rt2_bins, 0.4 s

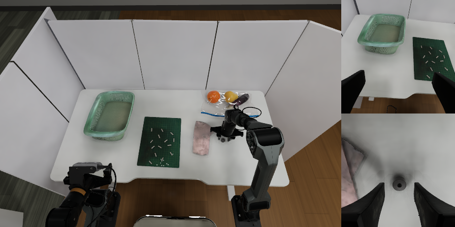R 338 -258 29, -3 -1 -100, -17 -98 1, 43. L 91 300 272, 83 -2 -56, 1 -100 6, 100. Camera -131 -2 993, 54 3 -84, 3 -100 -2

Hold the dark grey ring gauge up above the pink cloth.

0 128 129 119 128 128 128 147 128 128 128 128 128 128 0
